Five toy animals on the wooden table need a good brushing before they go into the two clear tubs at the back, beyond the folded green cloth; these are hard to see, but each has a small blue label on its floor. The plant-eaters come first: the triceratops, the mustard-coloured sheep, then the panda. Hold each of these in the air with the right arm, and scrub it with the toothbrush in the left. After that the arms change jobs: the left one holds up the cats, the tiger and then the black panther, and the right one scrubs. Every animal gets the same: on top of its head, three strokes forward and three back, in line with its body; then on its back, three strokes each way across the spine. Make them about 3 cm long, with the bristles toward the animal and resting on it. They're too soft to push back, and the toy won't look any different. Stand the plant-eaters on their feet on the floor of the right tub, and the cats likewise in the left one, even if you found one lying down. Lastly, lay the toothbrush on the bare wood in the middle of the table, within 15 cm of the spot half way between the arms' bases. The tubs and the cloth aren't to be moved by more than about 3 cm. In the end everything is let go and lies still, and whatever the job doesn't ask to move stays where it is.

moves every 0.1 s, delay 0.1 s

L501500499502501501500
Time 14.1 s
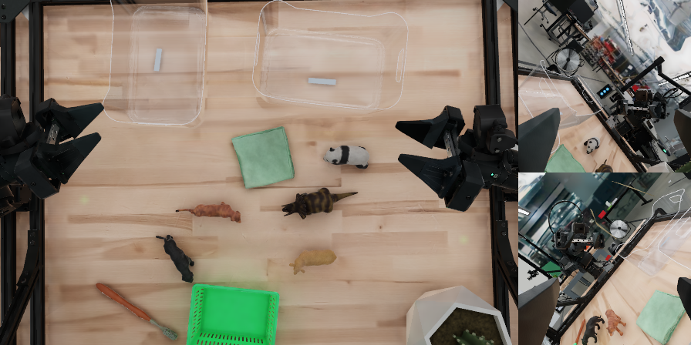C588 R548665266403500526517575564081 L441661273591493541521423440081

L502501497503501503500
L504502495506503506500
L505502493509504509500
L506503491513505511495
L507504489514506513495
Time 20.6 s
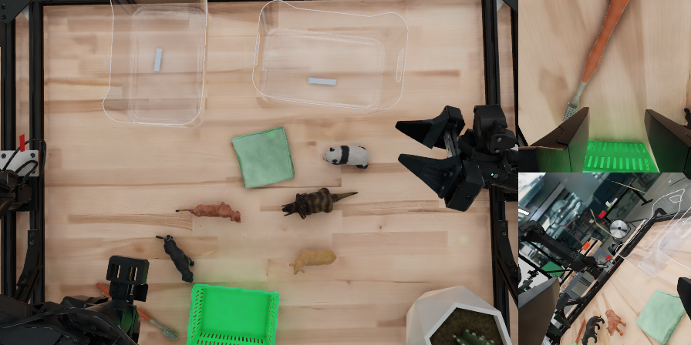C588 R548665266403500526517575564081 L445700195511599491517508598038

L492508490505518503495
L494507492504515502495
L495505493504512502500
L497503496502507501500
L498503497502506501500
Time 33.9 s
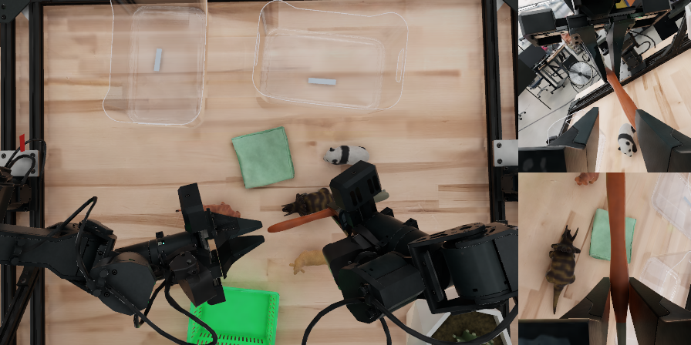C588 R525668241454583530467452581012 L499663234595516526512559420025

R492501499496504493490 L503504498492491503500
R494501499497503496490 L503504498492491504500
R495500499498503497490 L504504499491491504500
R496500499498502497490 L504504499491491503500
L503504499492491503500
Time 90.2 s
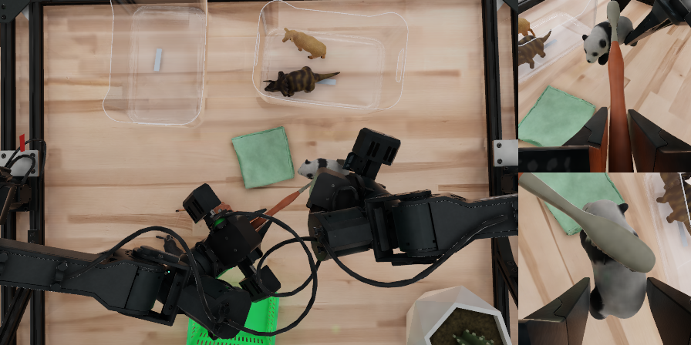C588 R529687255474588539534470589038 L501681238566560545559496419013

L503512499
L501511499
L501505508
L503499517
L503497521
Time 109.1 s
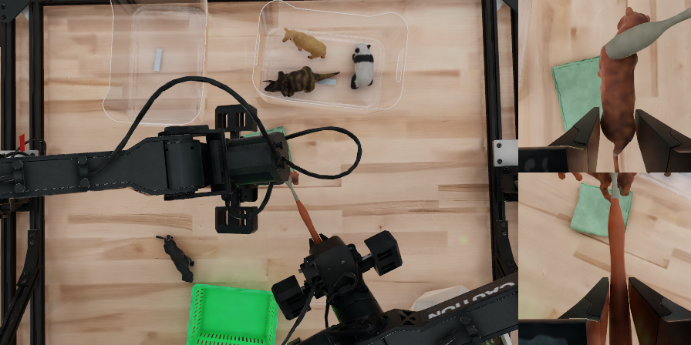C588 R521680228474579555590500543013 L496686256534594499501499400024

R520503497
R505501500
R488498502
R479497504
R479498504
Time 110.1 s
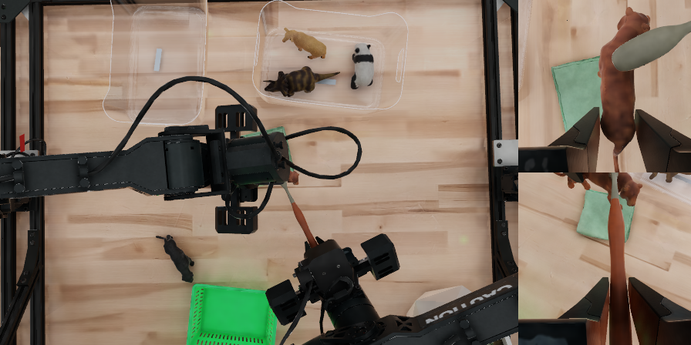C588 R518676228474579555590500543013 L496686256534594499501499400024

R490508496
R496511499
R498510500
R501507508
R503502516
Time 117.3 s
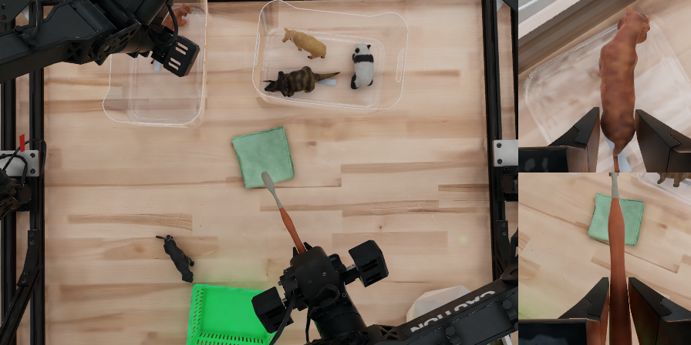C588 R513673226474579555590500543013 L452708320518594530586500449024

L500502500499500500514
L500500500500499500512
hold
L500499499
L500498500
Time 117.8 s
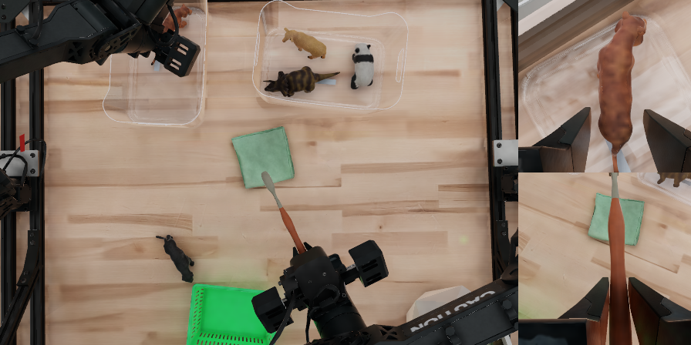C588 R513673226474579555590500543013 L452709320518594529586500449036

L500490500
L500483500
L500474500
L500469500
L500467498500502500500
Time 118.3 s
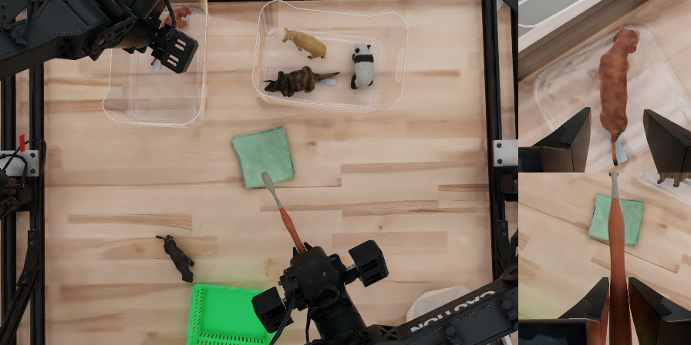C588 R513673226474579555590500543013 L452703319518594529586500449036

L499468495
L500474488500506500500
L501479483500510500500
L501488474500516500500
L501494469500519500500
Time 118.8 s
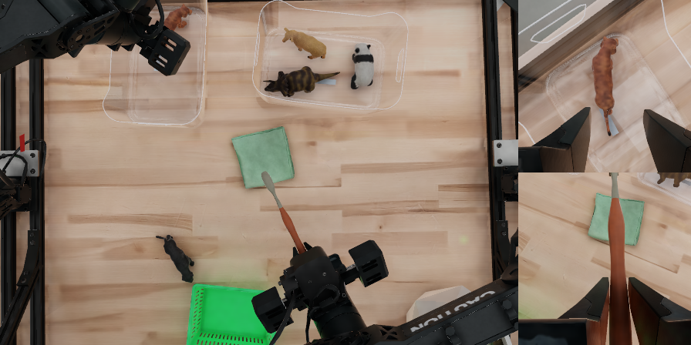C588 R513673226474579555590500543013 L452688316520594528582500443036

L501497465499520500500
L501497464499520500500
L500497464500521501500
L501498464500521501500
L501498464500521500500
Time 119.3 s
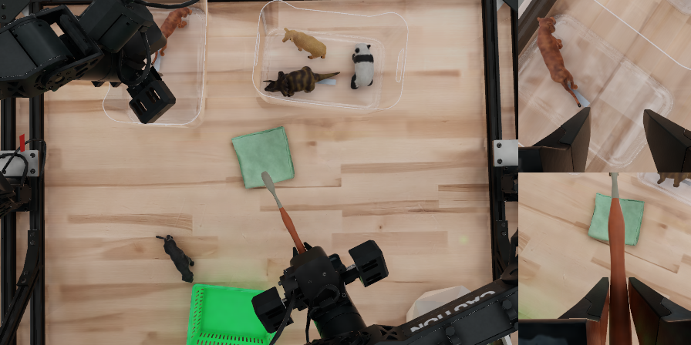C588 R513673226474579555590500543013 L453685298529594518555499416036

L500497464500521500500
L500497464500520500505
L500497465500521500505
L501498464500521500500
L500499465500521501500
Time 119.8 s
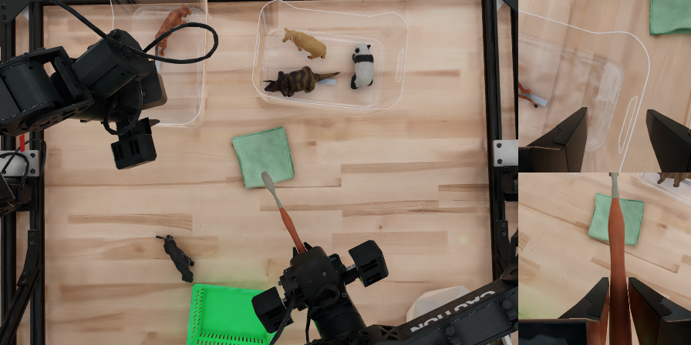C588 R513673226474579555590500543013 L454684282534594508525499403040

L500502464500520501500
L500504464500520500500
L500507464500521500500
L500508465500521500500
L500509465500521500500
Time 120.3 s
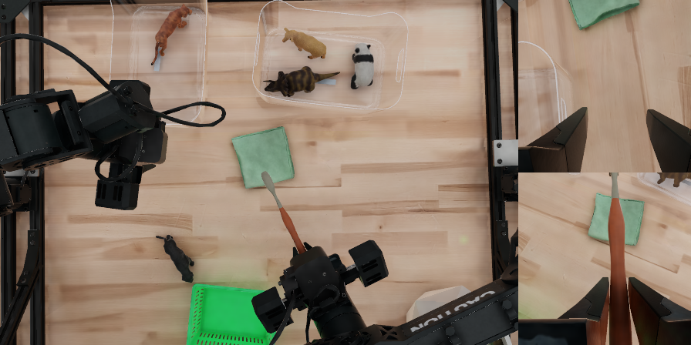C588 R513673226474579555590500543013 L454685262534594494486499401041

L500510465500520500500
L500510465501520500500
L500510465501521500500
L500510465500521501500
L499510464500521501500
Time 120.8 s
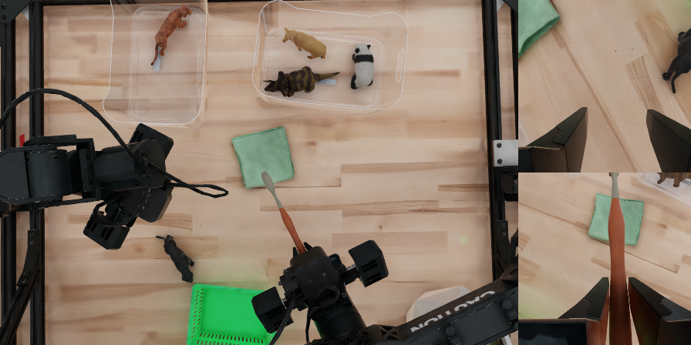C588 R513673226474579555590500543013 L455689247531594484455499411041

L500509467500519500500
L499508473500516500500
L500506479500512500500
L500504488500507500500
L500504490500506500500
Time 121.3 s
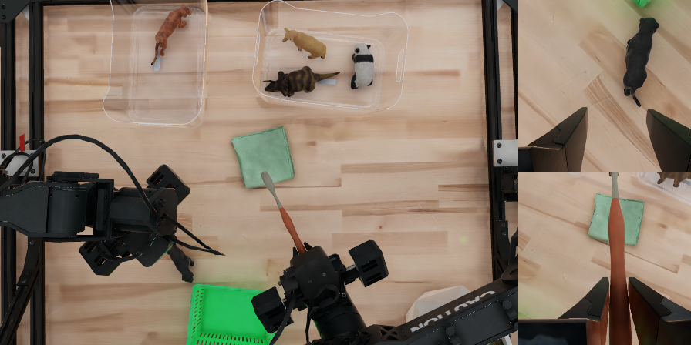C588 R513673226474579555590500543013 L455693232524594475429499429041

L500503489500506500500
L499503489500507501500
L500502491500505501500
L500502493500504500500
L500502494500503500500
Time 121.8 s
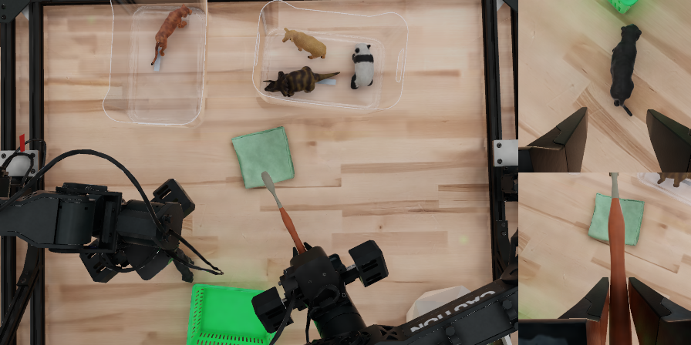C588 R513673226474579555590500543013 L455694227521594472423499437041

L500502495500503500500
L500502495500503500500
L500501495500503500500
L500501496
L500501498
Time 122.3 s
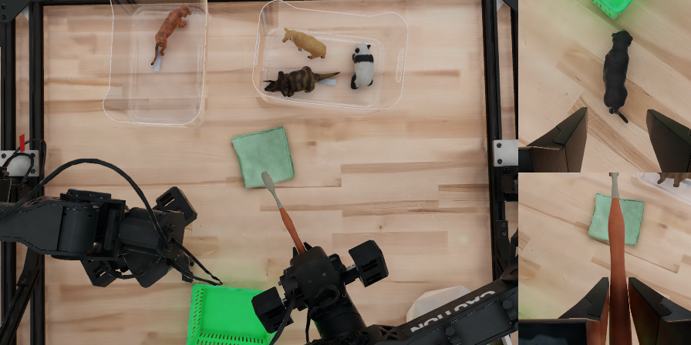C588 R513673226474579555590500543013 L455695225520594472420499440041

hold
hold
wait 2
L500504499500501500500
L501508498
L502515497
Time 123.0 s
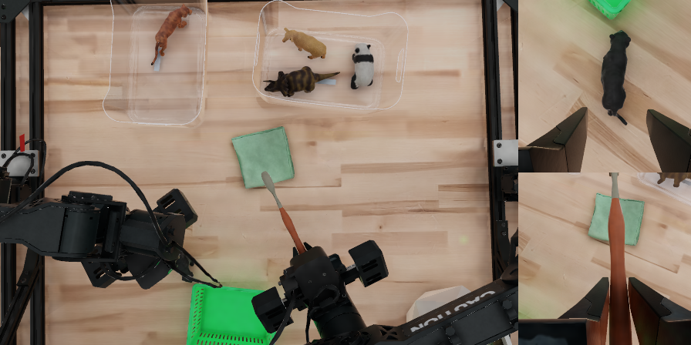C588 R513673226474579555590500543013 L455696224519594471419499441041

L503521496
L503525495
L503525495
L502520496501500500493
L502514497501500500493
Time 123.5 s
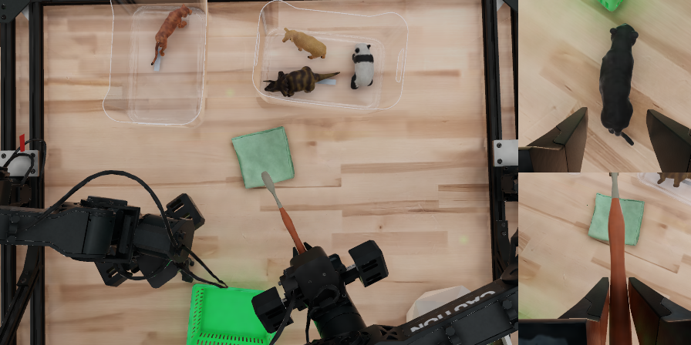C588 R513673226474579555590500543013 L457706222519594471419499442041

L501508498500501500462
L500504499500500500466
L500501500500500500477
L499501500500500500477
L499501500500500500477
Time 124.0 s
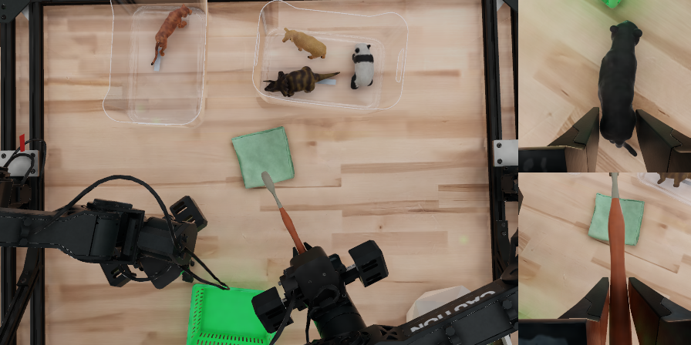C588 R513673226474579555590500543013 L457709221520594472419499442024

hold
L499500500
L499499500
L499492500
L500485500
L504478503500497500490
L507475507499495499490
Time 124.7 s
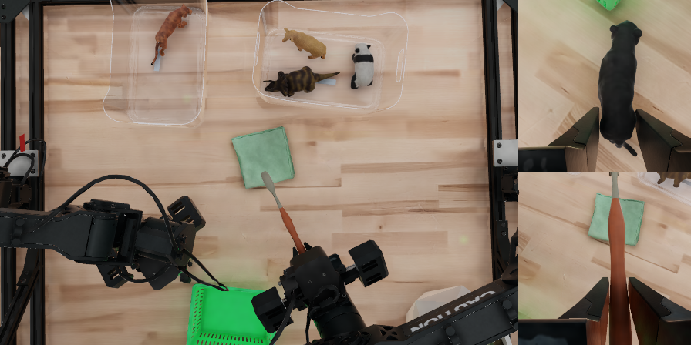C588 R513673226474579555590500543013 L457706222519594472419499441024

L511477515499490498490
L515480520499486497490
L518485525499482497490
L520487528499481497490
L520488529499480497490
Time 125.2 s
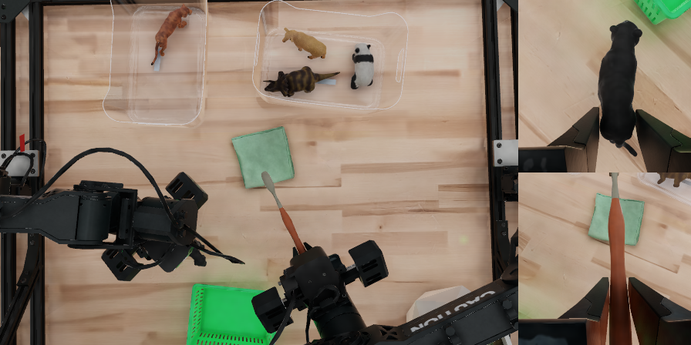C588 R513673226474579555590500543013 L463697231527593476434500425024

L521488529498480497490
R498501502500501501490 L521488529498480497490
R496500504500502503490 L521488529499480496490
R492501509500504504490 L520489529499480497490
R488501513499505505490 L520488530498479497490
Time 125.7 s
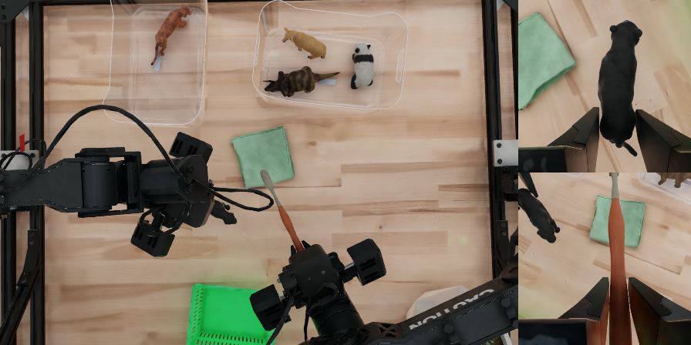C588 R512674227473578556591502541013 L473692245539591486463501407024

R486501515499506505490 L519489528498481497490
R488501514499505505490 L516491523499484497490
R490502511500504504490 L513492518500488498490
R494502507500502502490 L507494510500493499490
R497503504500501502490 L506495508500494499490
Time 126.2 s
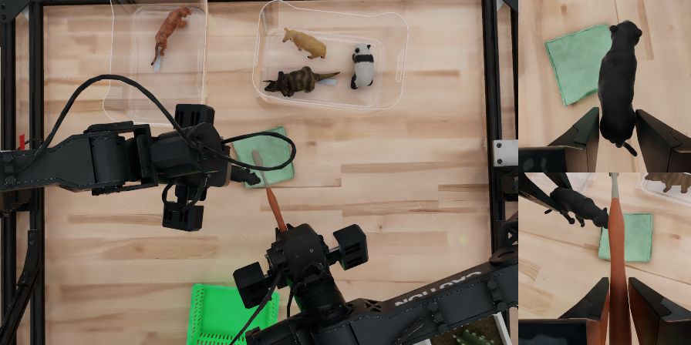C588 R506674234471577557594510533013 L480688257545589496490500400024

R497504503500501502490 L506496509499494499490
R497504504 L507495509499494498490
R498503503500502501490 L506496508500495498490
R499503502 L505496505500496499490
R499503502 L504496505500496499490
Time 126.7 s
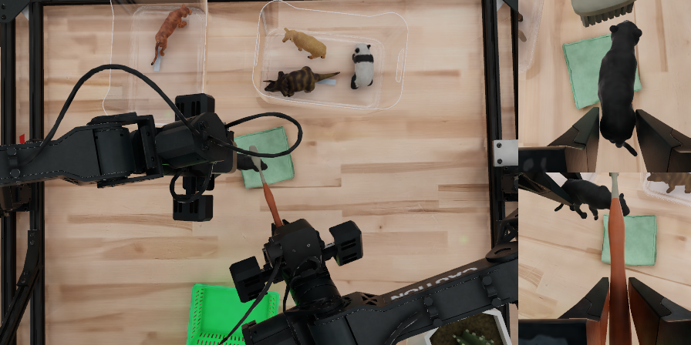C588 R505675235471577557594513531013 L483687261546589499499499400024

R499502502 L503497505500497499490
R499502502 L503497505500497499490
R499503502500501501490 L504497505500497499490
R499502502 L503497504
R500502502 L502498502
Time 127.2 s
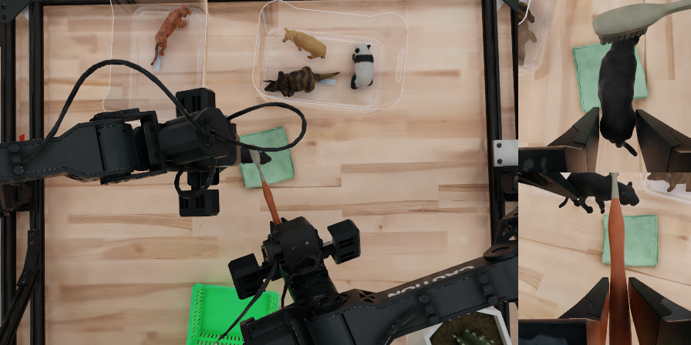C588 R505676236471576557594514530013 L484686263547588501504499400024

L501498501
hold
hold
hold
R499507498
R498515497499501501490
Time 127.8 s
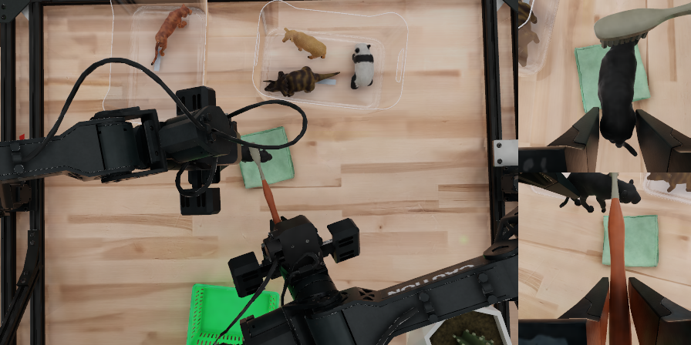C588 R504677236470576557594514530013 L484686263547588502505499400024

R498515498
R498511499
R507507500
R516507500
R520506500
